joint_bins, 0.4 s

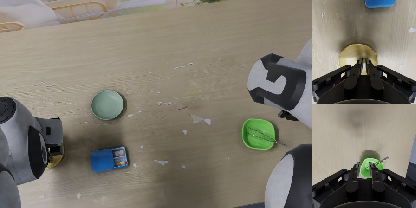R joints -36 -9 4 -156 1 147 12, 338 -433 133, 0 0 -100, -100 -1 0, 24. L joints -14 8 13 -160 -8 167 55, 372 228 25, -1 0 -100, -100 6 1, 9. Camera 48 -25 983, 40 -8 -91, -21 -98 0

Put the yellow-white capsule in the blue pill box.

128 128 128 128 128 128 128 72 128 128 127 127 127 131 128 24
